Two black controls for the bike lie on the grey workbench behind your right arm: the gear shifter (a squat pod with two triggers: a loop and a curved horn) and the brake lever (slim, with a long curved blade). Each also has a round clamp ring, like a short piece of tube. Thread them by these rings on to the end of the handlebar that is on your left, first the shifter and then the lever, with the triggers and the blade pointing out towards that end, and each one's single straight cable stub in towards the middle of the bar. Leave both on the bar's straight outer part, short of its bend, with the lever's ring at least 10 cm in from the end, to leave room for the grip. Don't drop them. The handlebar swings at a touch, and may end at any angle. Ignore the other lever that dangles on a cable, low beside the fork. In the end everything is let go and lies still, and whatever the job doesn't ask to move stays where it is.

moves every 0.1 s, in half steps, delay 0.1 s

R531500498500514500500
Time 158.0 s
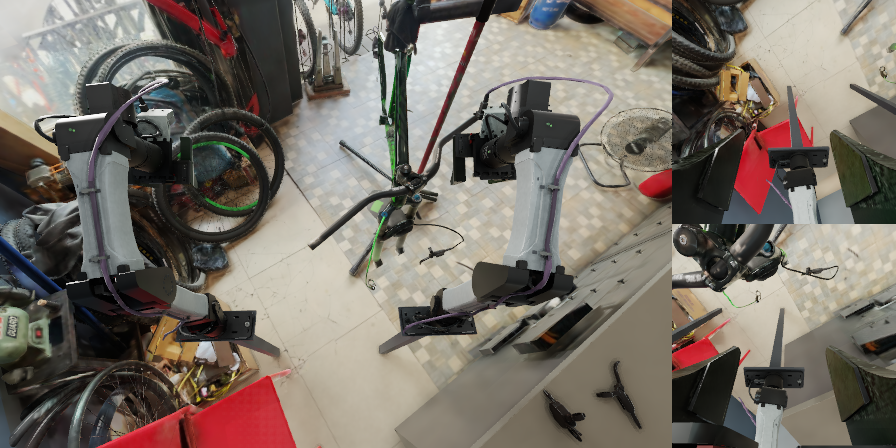C562 R582647359497589546600501505087 L407648354501589546600499501087

R561500494502528500500
R567498492502530500500
R574500491502534498500
R574500489502536498500
R570500491502534498500
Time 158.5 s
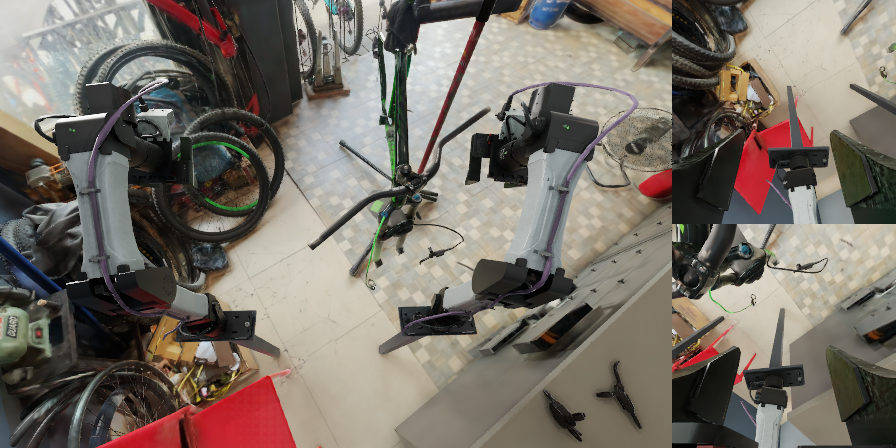C562 R594646357505589546599501487087 L407648354501589546600499501087

R576502485502536498500
R579502482504538499500
R575504483502536498500
R575506479502536498500
R576506475502536498500
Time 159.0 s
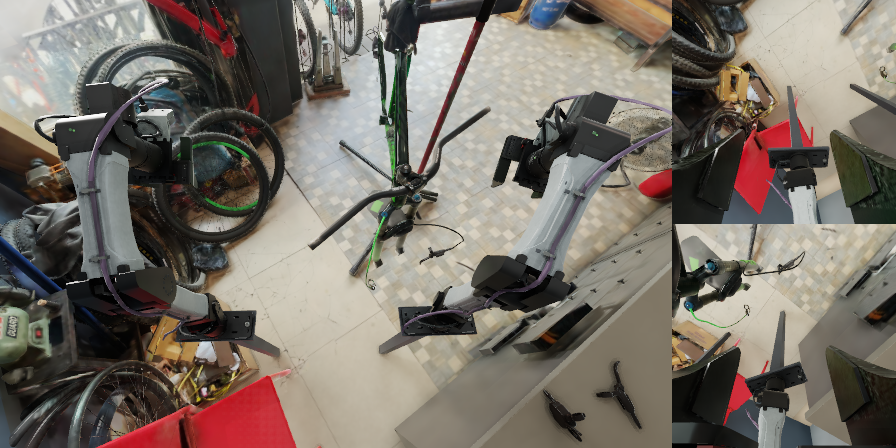C562 R610646352518588544592501462087 L407648354501589546600499501087

R574508475502536498500
R574510469502536498500
R577512465500538498500
R573510465500536498500
R573510461501536496500
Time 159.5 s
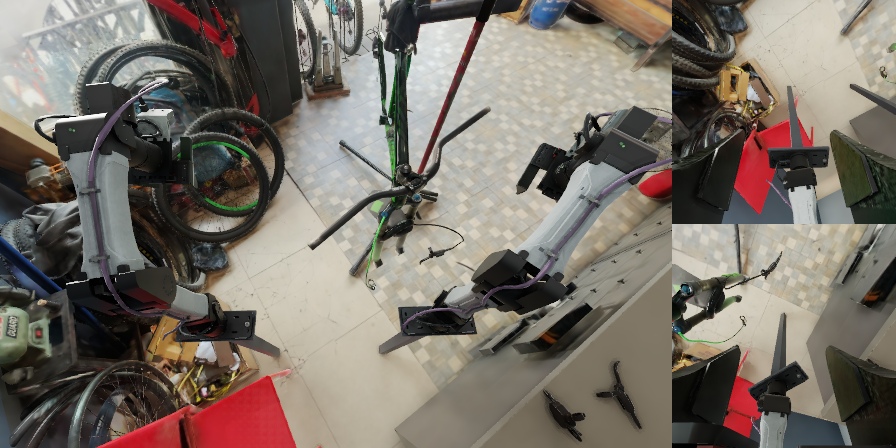C562 R623647345527588540582500442087 L407648354501589546600499501087

R572512457502536496500
R570514456502536496500
R571512452502536496500
R569512448503536494500
R567512448502536496500
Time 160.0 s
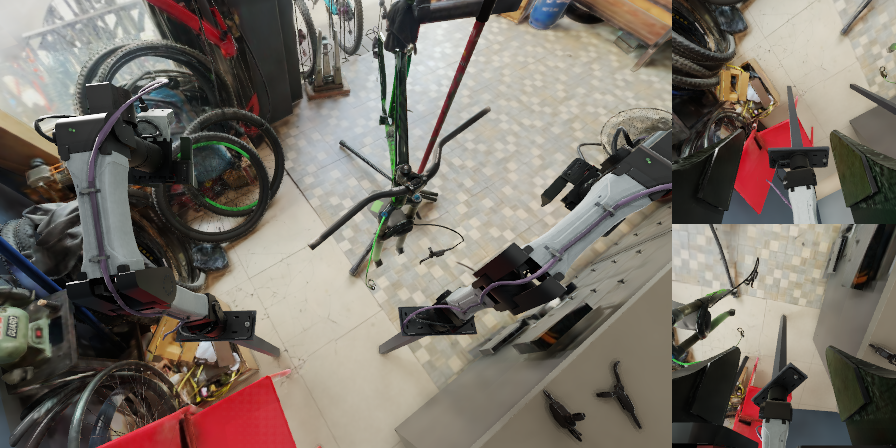C562 R636650335537587533567500425087 L407648354501589546600499501087

R566516444501536496500
R564514440501536496500
R564518438501536496500
R563522433501538496500
R559524431501536496500
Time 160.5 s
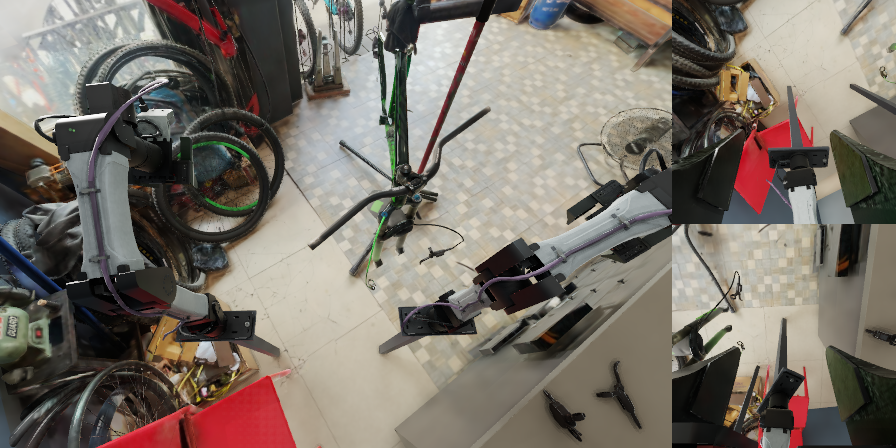C562 R647653322544587524547500412087 L407648354501589546600499501087

R557524429501536496500
R544516451501526496500
R540518451501526494500
R541522443501528496500
R546528425501534496500
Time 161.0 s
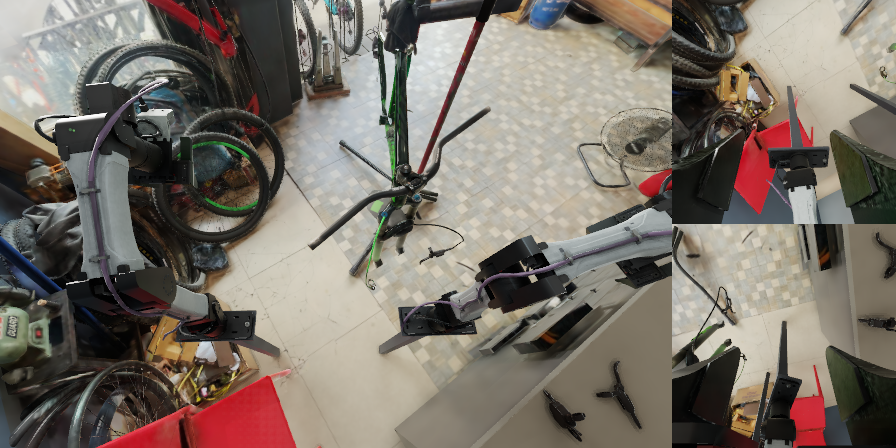C562 R655657310548587515530500405087 L407648354501589546600499501087

R538518438501528494500
R536522442499526494500
R534526438499526496500
R536530424499530496500
R532524436499526496500
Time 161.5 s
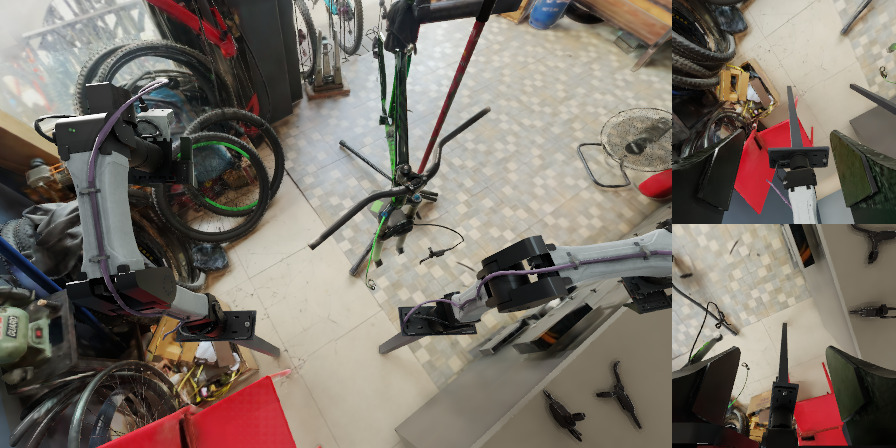C562 R661662294550586505510500401087 L407648354501589546600499501087

R528528437499526496500
R526532435501526494500
R524540420501530496500
R522528434499524494500
R522528440499522494500
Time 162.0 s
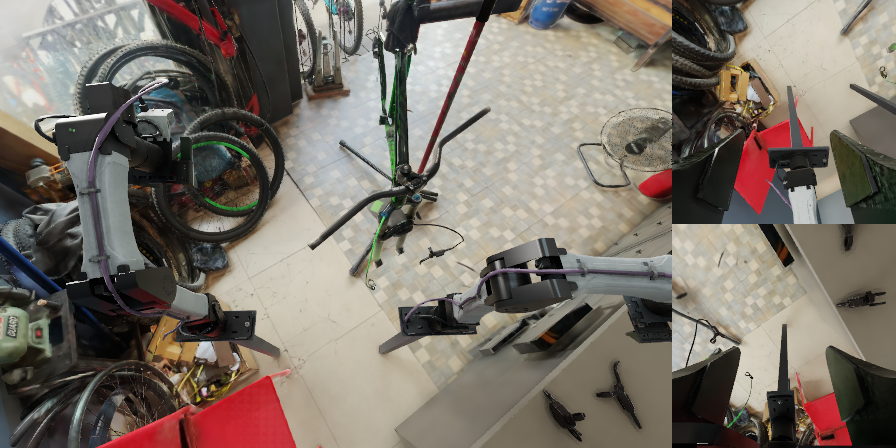C562 R663668282550586497495500400087 L407648354501589546600499501087

R518534436499524494500
R516544423499528496500
R514534435499524496500
R512536439499522494500
R510540437499522494500
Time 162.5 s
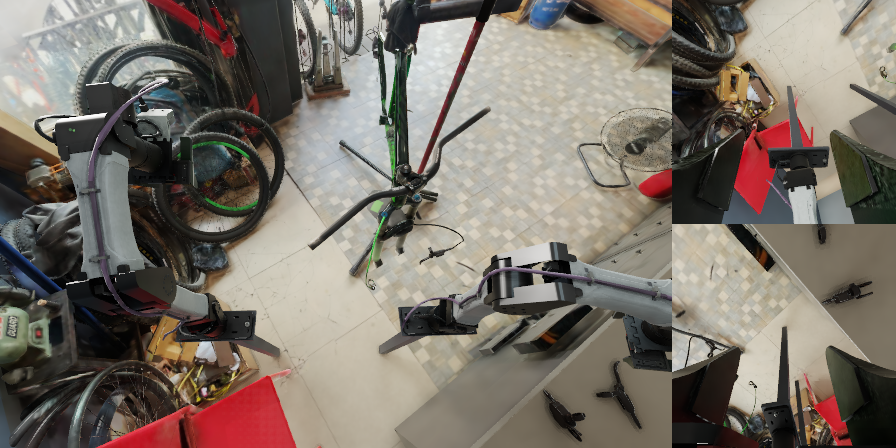C562 R664675271550586490482500402087 L407648354501589546600499501087

R503548428499524496500
R506534438499520494500
R506532450497516494500
R505530460497514494500
R503530462499514496500
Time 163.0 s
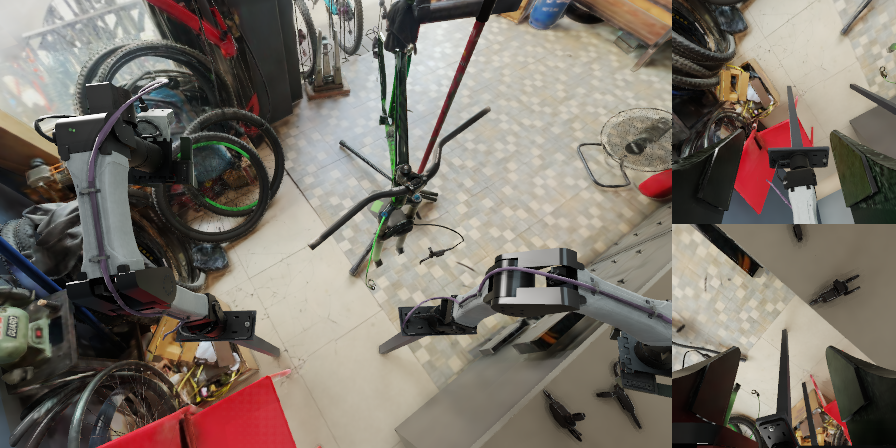C562 R662684260549586484470500405087 L407648354501589546600499501087

R503524464499514496500
R504520466499512496500
R504520472499510496500
R501520476498510498500
R501518478498508498500
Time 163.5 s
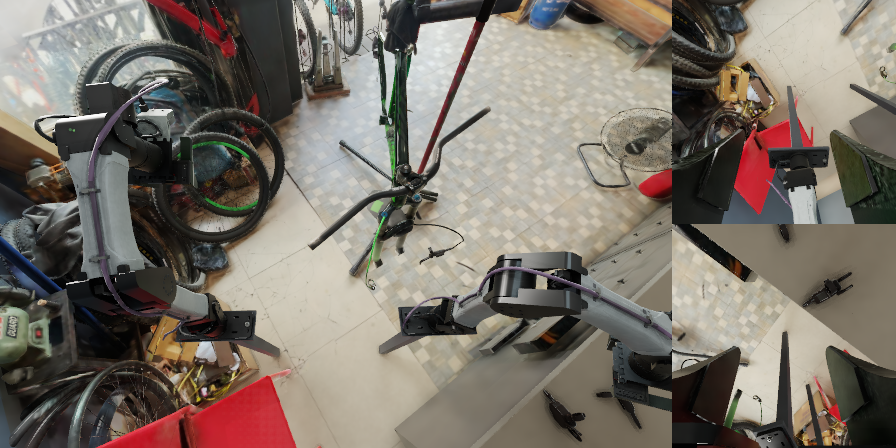C562 R661687255549585482465500406087 L407648354501589546600499501087

R501516478498508498500
R501518478498508498500
R502514482498508500500
R502512486
R503508488
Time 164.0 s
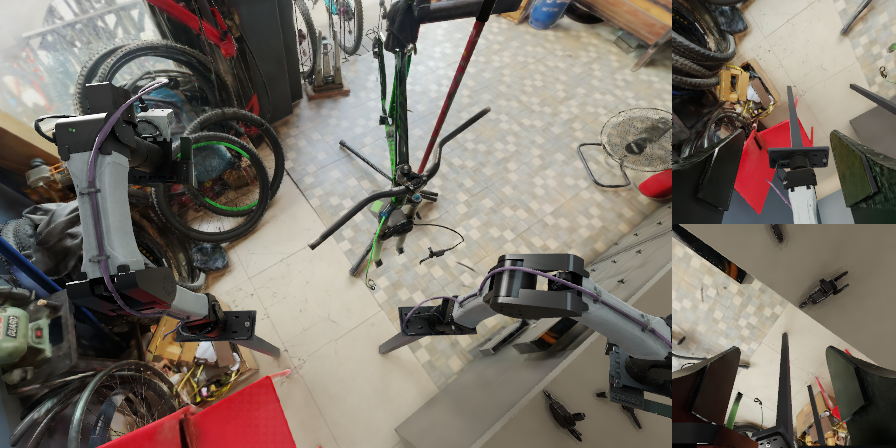C562 R661689254549585481463500407087 L407648354501589546600499501087

R503506488
R503506490
R503506490
R501504492
R499504494
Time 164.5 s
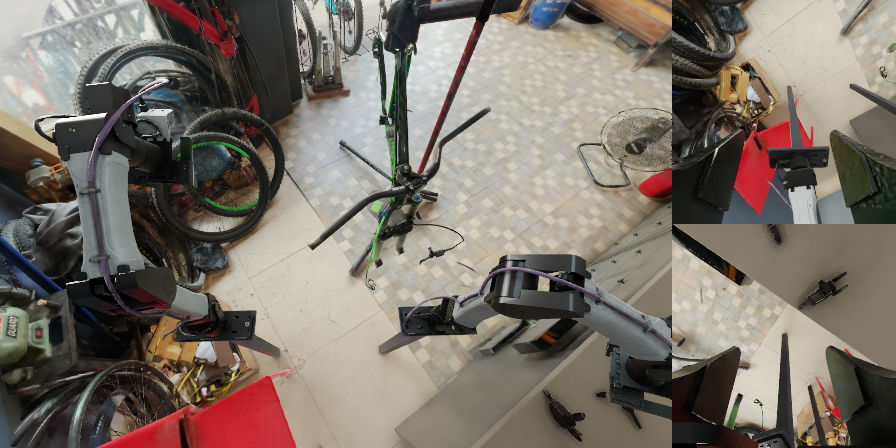C562 R662689253549585479462499408087 L407648354501589546600499501087

R499502496
hold
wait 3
R496508498510512499500
R493518491520524499500
R491524489529534498500
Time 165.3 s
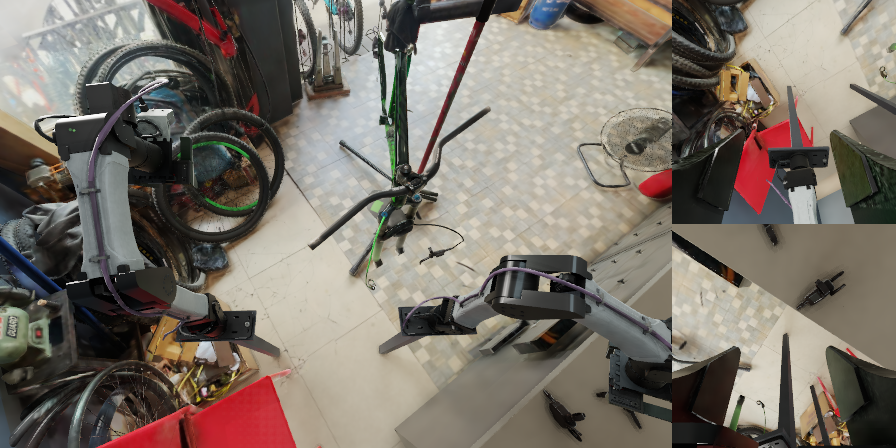C562 R661690251547585478456501410087 L407648354501589546600499501087

R493526493533538496500
R496522501537540495500
R497520506537540495500
R499520506539540493500
R499518508539540493500
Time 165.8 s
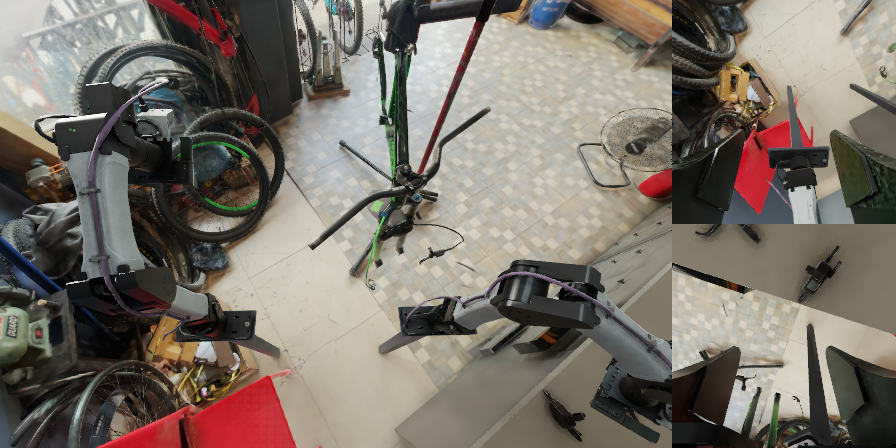C562 R658696246542588479433515427087 L407648354501589546600499501087

R499518508539540493500
R497518508539540495500
R497518508541540495500
R497518508541542495500
R497516510541542495500
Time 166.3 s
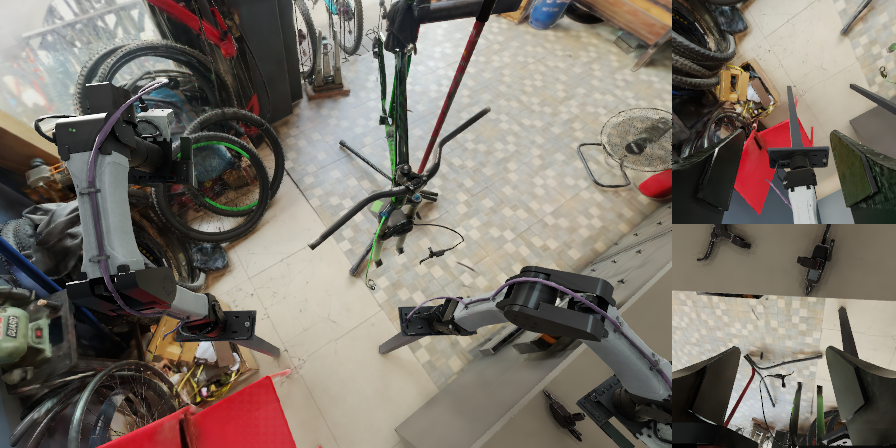C562 R657700242539591484416528454087 L407648354501589546600499501087

R499514510539542495500
R499514510541542495500
R497514508541542497500
R497516508541542497500
R497514508541542497500
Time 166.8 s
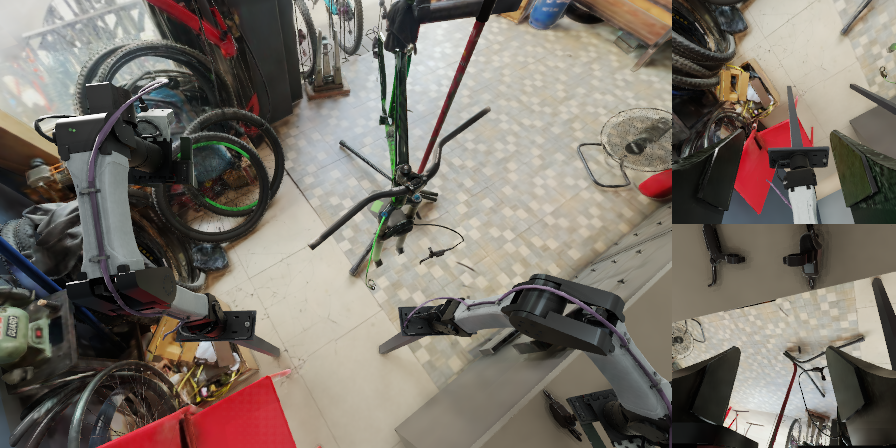C562 R656704239537592489407535486087 L407648354501589546600499501087

R497512508541542495500
R497512506541542495500
R497512506541542497500
R497514506541542497500
R499514506541544497500
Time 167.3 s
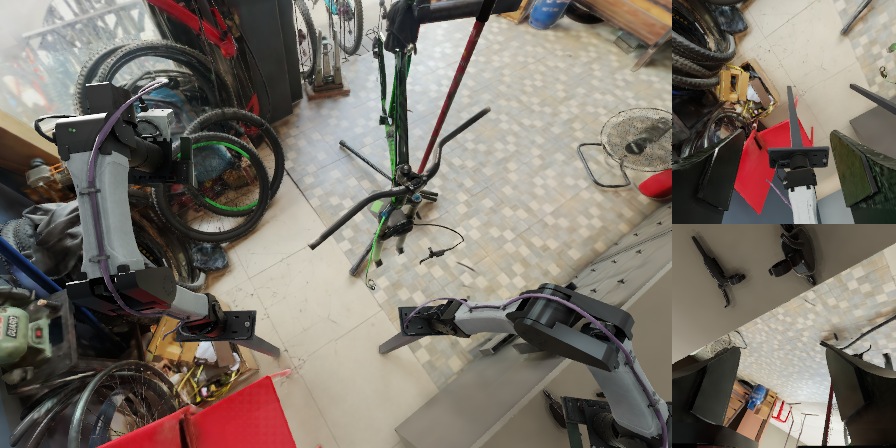C562 R654708235535593495409536519087 L407648354501589546600499501087

R499512504541544495500
R499514504541544495500
R498516502541544495500
R498518502541544497500
R500518502541544497500
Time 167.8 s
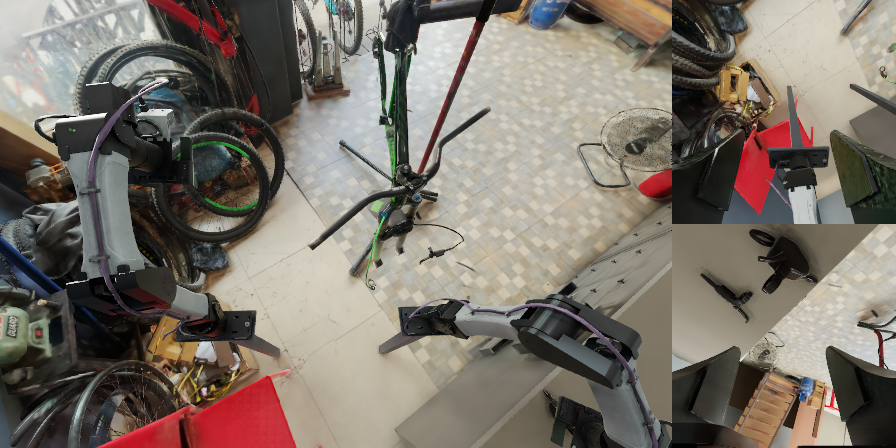C562 R652712231535594501419530551087 L407648354501589546600499501087

R502518502541544497500
R502518500539544495500
R500522500539546495500
R500524498539546495500
R502528500541546497500
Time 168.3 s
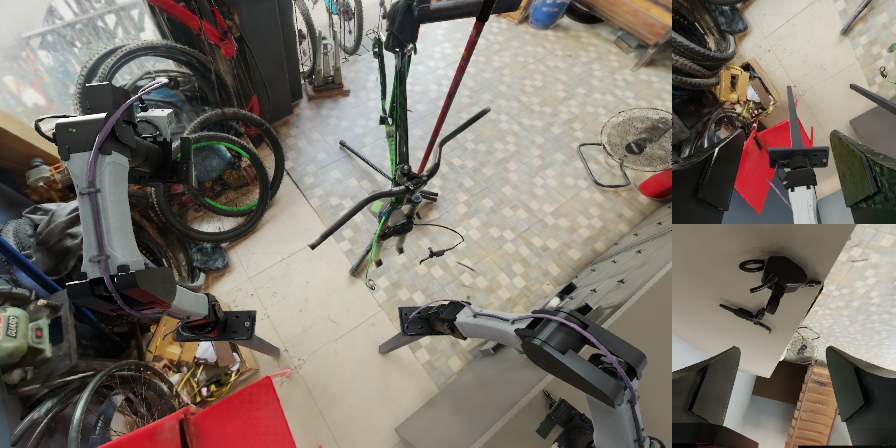C562 R651718227536593506439519577087 L407648354501589546600499501087

R504530501539544497500
R505520509533532496500
R506518513527524495500
R508516515523518495500
R510516517523514495500
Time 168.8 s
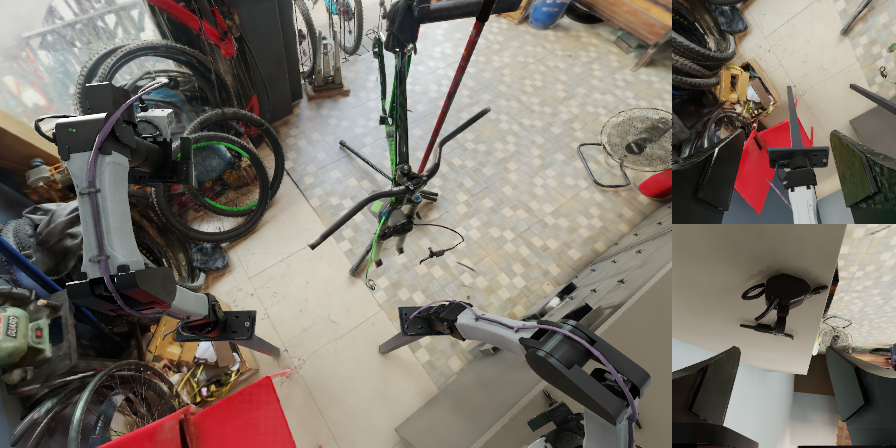C562 R650724224537593509458508590087 L407648354501589546600499501087

R508518519521512495500
R506516519521512495500
R506514519519512494500
R506514519519510496500
R506510519519508496500
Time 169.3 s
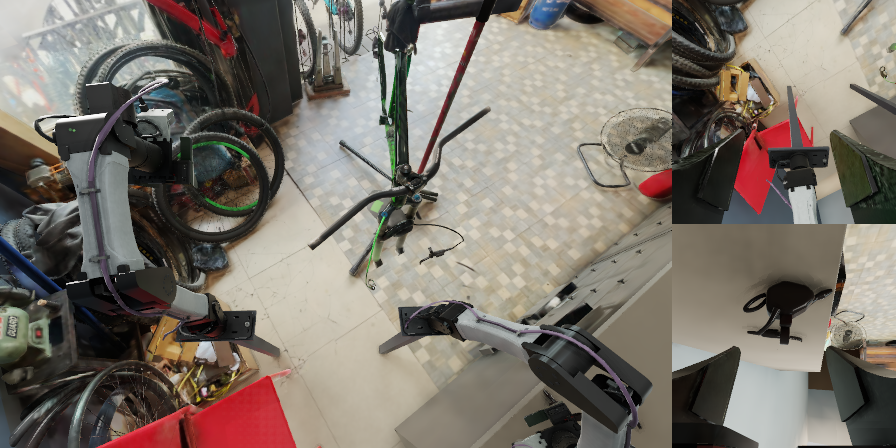C562 R651728224538592510465505593087 L407648354501589546600499501087

R505504521517504496500
R505500523515502496500
R505498523515500496500
R503498525515500496500
R503498525515498496500
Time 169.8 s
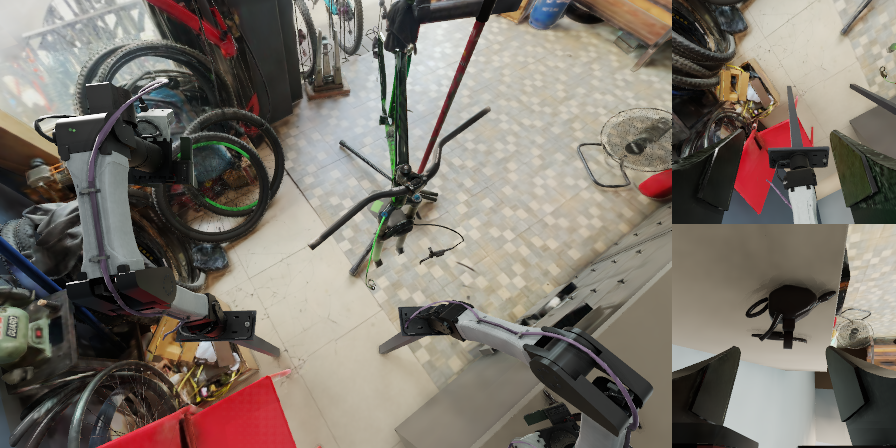C562 R651729223539592510467503594087 L407648354501589546600499501087

R501498520513498496500
R500500518510498497500
R498500514508500499500
R495500509
R495502507
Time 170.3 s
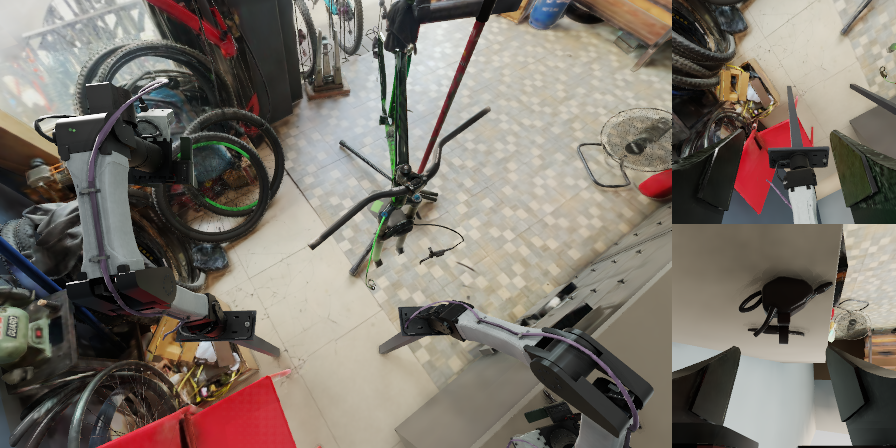C562 R652728225541590514467501594087 L407648354501589546600499501087

R495502505
R496502501
hold
hold
hold
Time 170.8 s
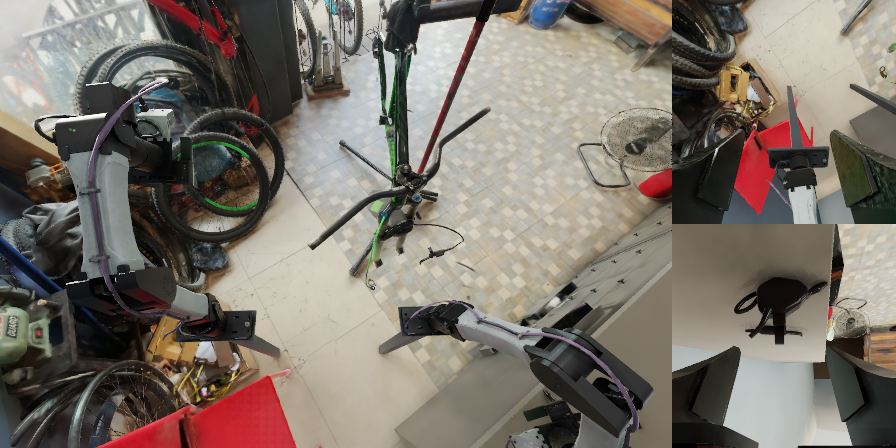C562 R652728226541590515467499594087 L407648354501589546600499501087

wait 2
R508524503498500502500
R517546506498498504500
R526564505496498503500
R532564500492498503500
R531542494488498500500
R530532486486500498500
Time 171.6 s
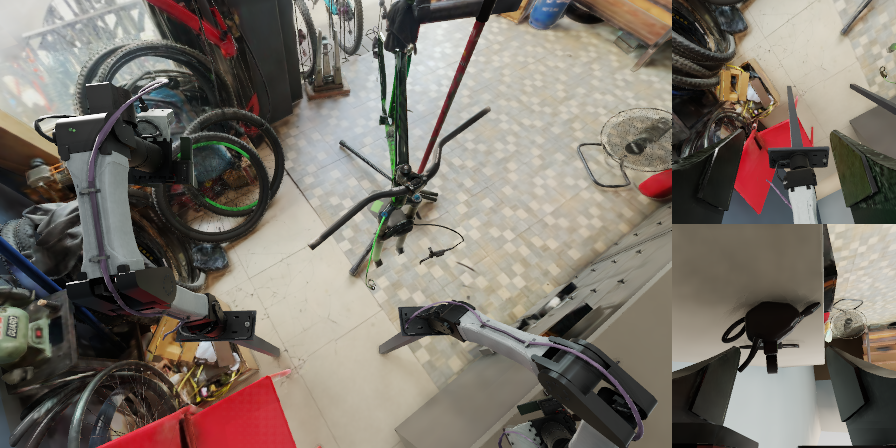C562 R654739230538590520467493594087 L407648354501589546600499501087

R526528483486500498500
R524530485486500500500
R524528487486500500500
R524522487486498498500
R522518485486498498500
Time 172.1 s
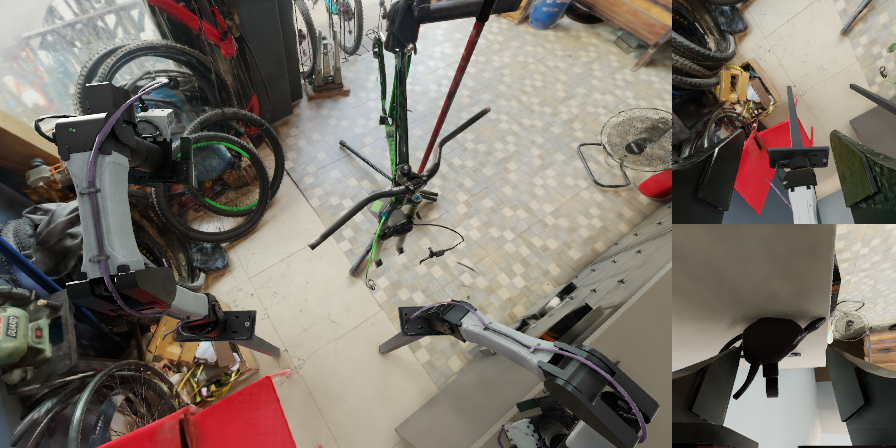C562 R656744230538591519467494594087 L407648354501589546600499501087

R520516484488498498500
R520516484488500498500
R522516485488500498500
R522510485486498498500
R520506484486498498500
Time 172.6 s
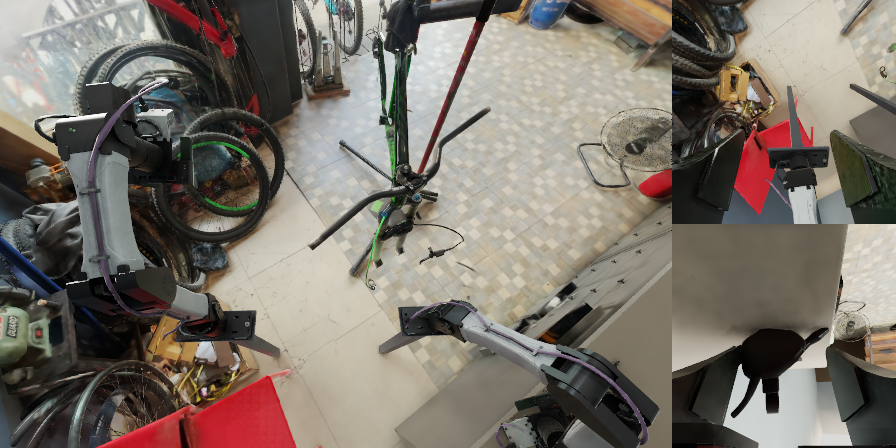C562 R657748230538591519468494594087 L407648354501589546600499501087

R518502482486498498500
R516500482488498498500
R514500482488498500500
R514500484488498500500
R514498484488498498500
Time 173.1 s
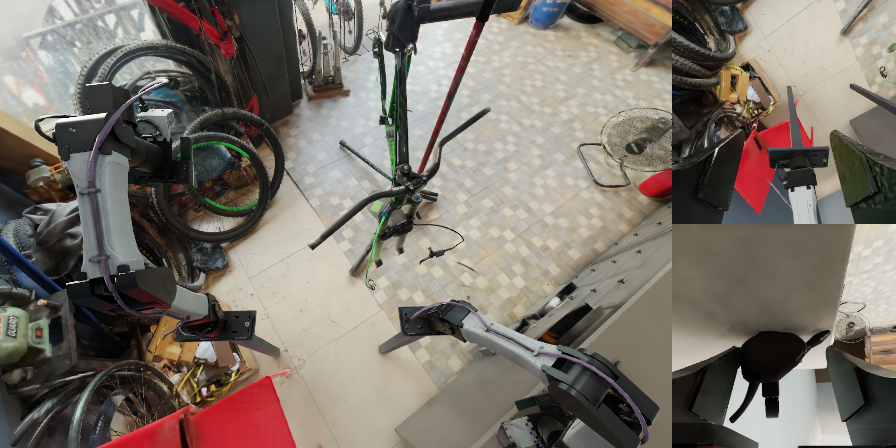C562 R658748230537591517467496594087 L407648354501589546600499501087

R514496484490500499500
R510496485494500497500
R507496489
R503498494
hold
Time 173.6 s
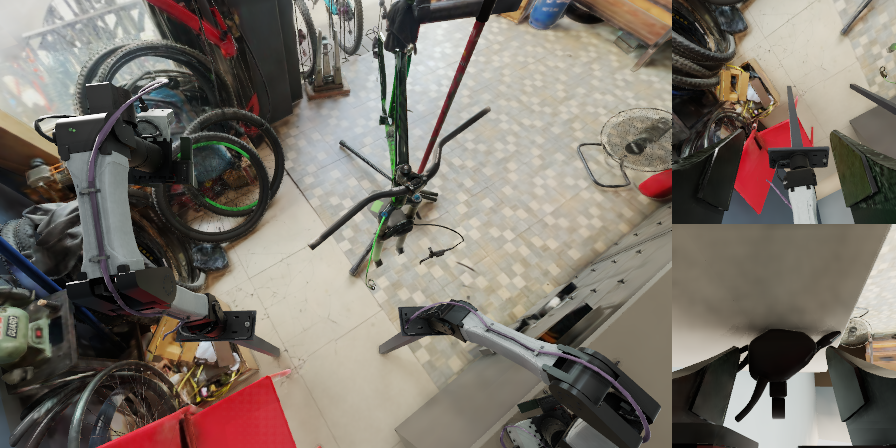C562 R659748228538591514467499594087 L407648354501589546600499501087

hold
hold
R498504502500500500494
R498508504500500500494
R498508504500500500492
R498506504500500500495
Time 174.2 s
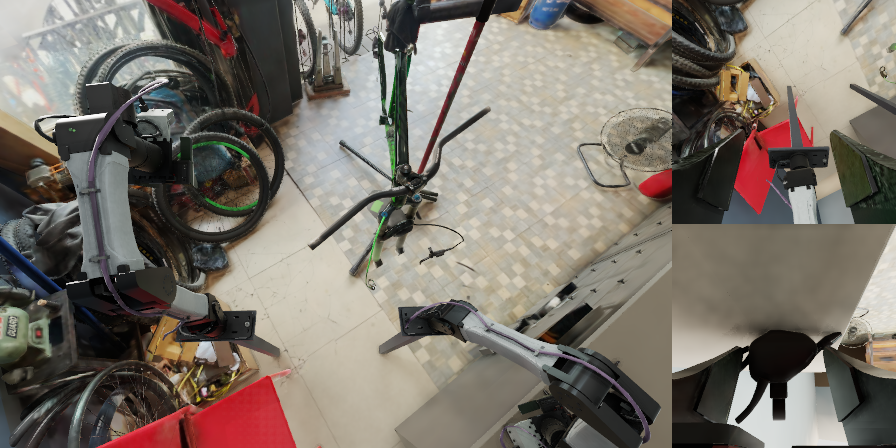C562 R659748228538591514467499594079 L407648354501589546600499501087

R498504504
R496504503
R495504505
R495504505
R495504507502500502460
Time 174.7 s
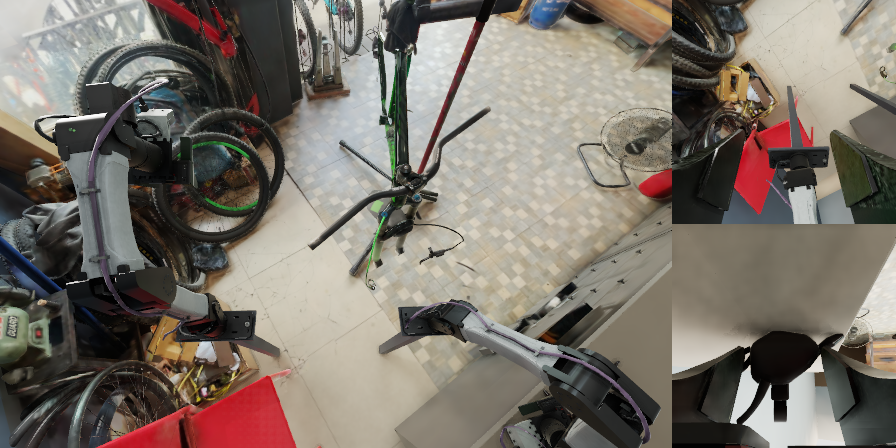C562 R659748228539591514467500594077 L407648354501589546600499501087

R495504505502500502460
R495504505502500502460
R495504505502500502460
R495504505502500502460
R495504505
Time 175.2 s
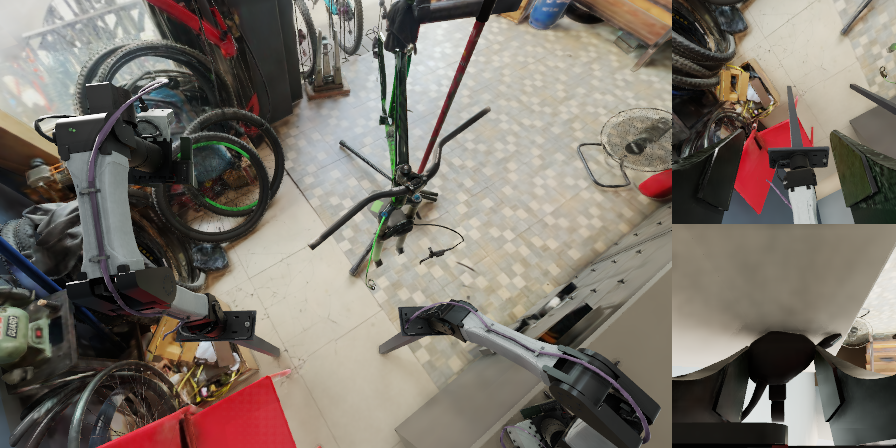C562 R659748228539591514467500594062 L407648354501589546600499501087

R495502505
R498488504
R498472504
R501426508498496500490
R507380511496492499490
R521338525490484497490
R530356514489484493490
R537354523485478490490
R527400513491484493490
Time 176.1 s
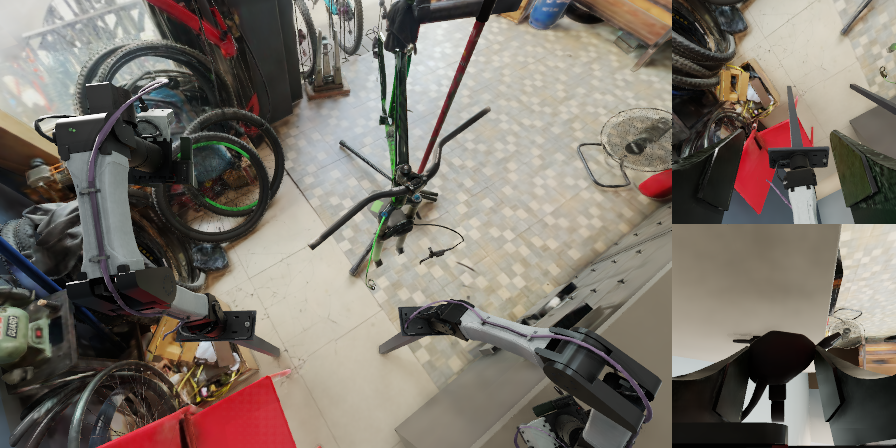C562 R661731233536592514461501592062 L407648354501589546600499501087

R517424506493490495490
R515438496493494493490
R516442488491496491490
R520440486491496489490
R522440485491496489490
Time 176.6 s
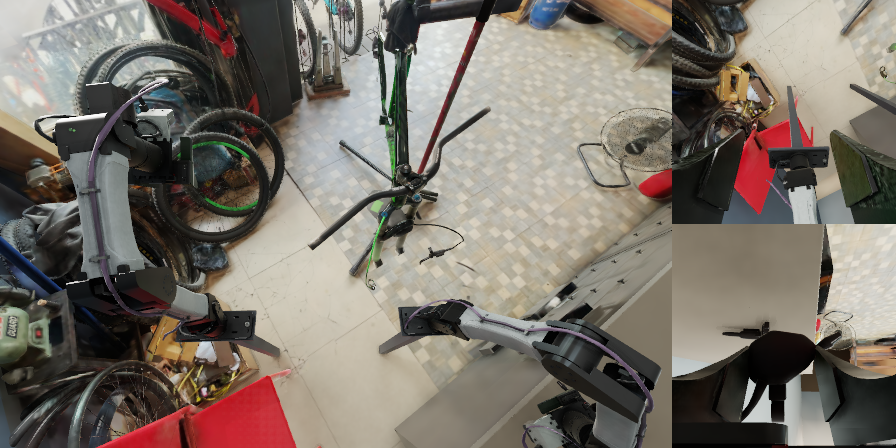C562 R661729235534593515459500591062 L407648354501589546600499501087

R522444485491496489490
R515460490493496489490
R506482499499498494490
R501500506
R499506506
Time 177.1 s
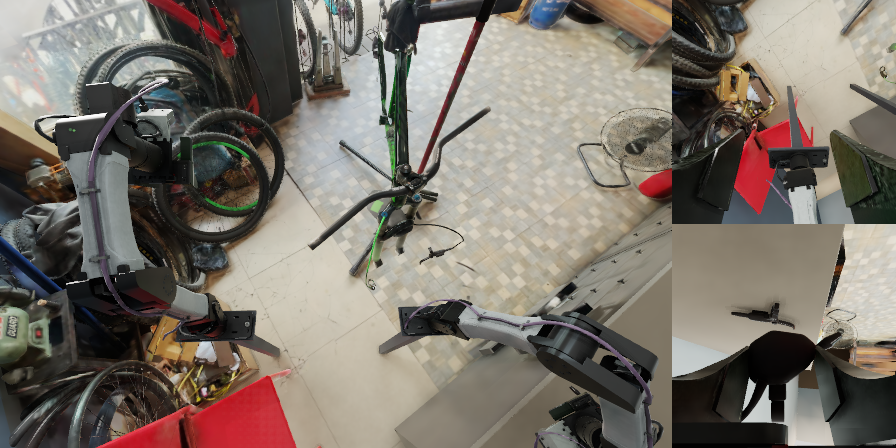C562 R663722232538592511457507590062 L407648354501589546600499501087

R499506504
R501506504
R499506504
R499506504
R500506502
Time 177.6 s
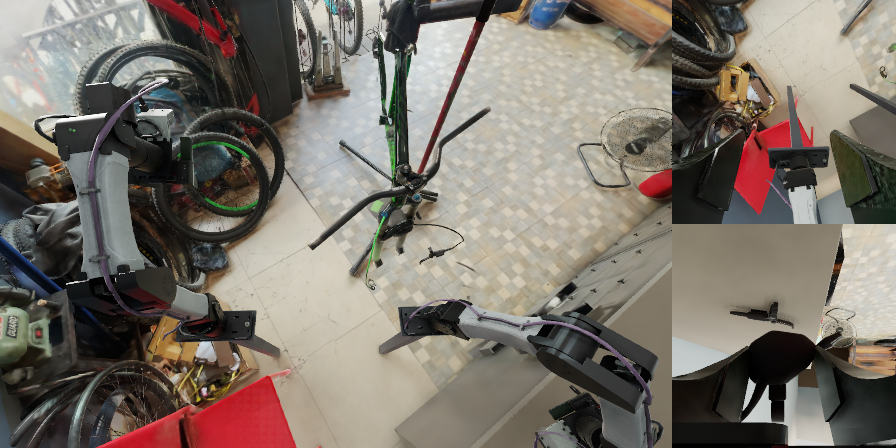C562 R664722233538592512457506590062 L407648354501589546600499501087

R498506502
R498506502
R498508502
R511468526494488499490
R524428547486478498490
R535394575480466496490
R542364584473458493490
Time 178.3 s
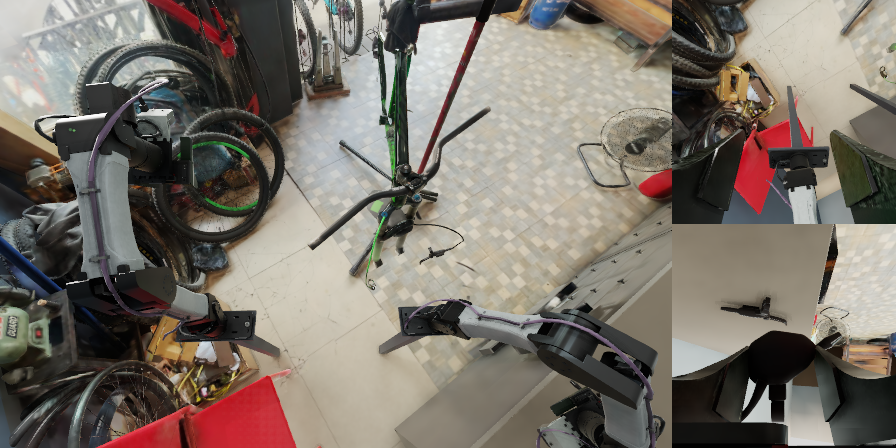C562 R666717240537592515449506586062 L407648354501589546600499501087

R538358581467456488490
R528370580465458490490
R513390586465458492490
R507398590465458494490
R503402589465456490490
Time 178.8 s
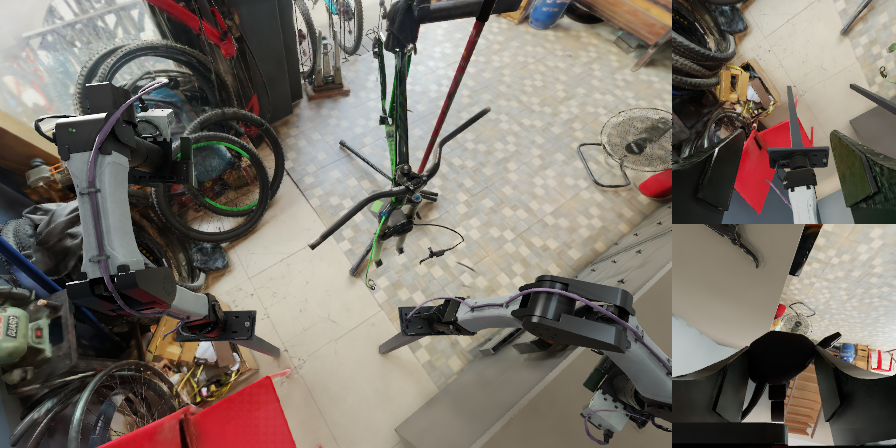C562 R673695261541590514427523564062 L407648354501589546600499501087

R501400587465456488490
R495402584464458483490
R493406584464458481490
R489416575466462482490
R488422565468464482490
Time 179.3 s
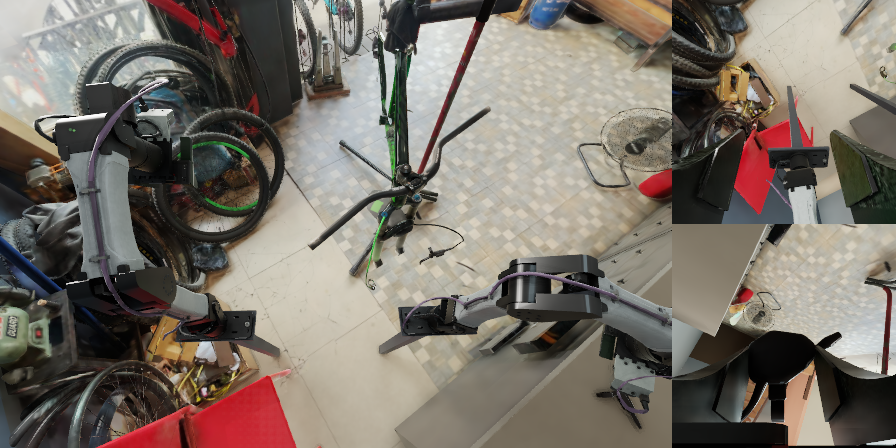C562 R673680283544589515413537534062 L407648354501589546600499501087

R490432549472472482490
R488434547472472480490
R486432549472472478490
R488432545474474479490
R486430547475472477490
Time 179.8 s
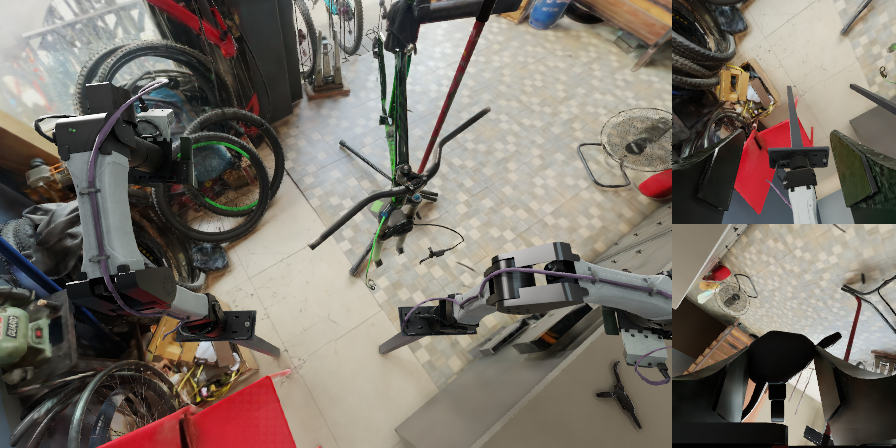C562 R669673298546587518411545510062 L407648354501589546600499501087

R484430548475472475490
R483436542477474477490
R480434546477474475490
R478432546477472471490
R481438538477476473490
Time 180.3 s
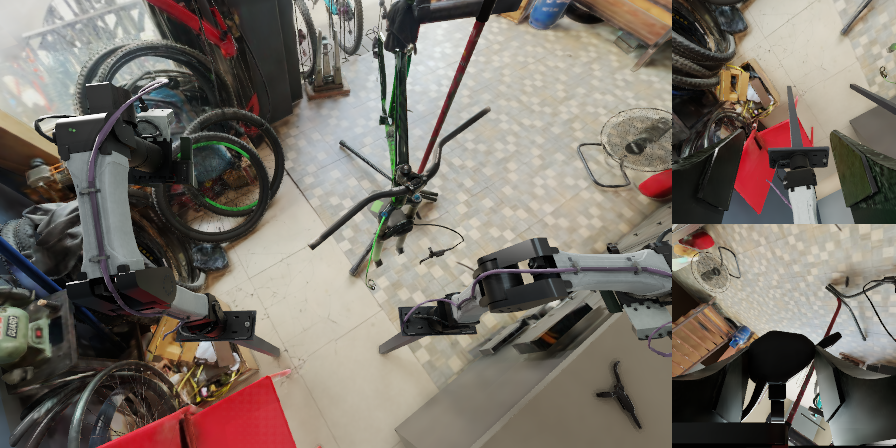C562 R664666311548585522415551487062 L407648354501589546600499501087

R477436539479474471490
R475436541478472469490
R480440534481476471490
R475438537482474469490
R473436537482472467490
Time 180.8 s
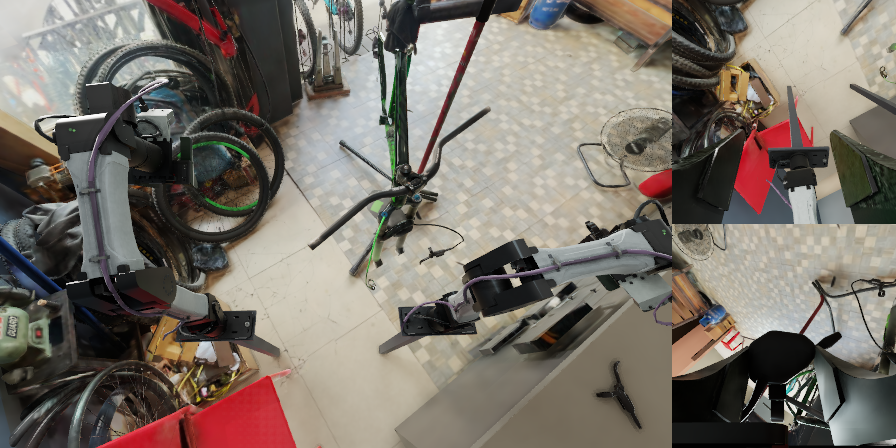C562 R656660323550582527425557465062 L407648354501589546600499501087

R478442531482478467490
R474438533484474466490
R471436535484472464490
R479442526486478468490
R474440529486476464490
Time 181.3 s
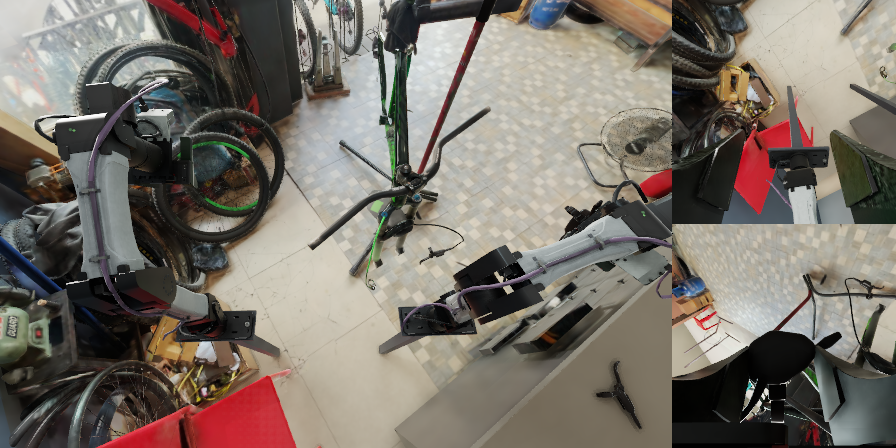C562 R647655334551579534442561446062 L407648354501589546600499501087

R468440530487474462490
R477444523490480467490
R471442525490476465490
R468444526491474463490
R479446520492480465490
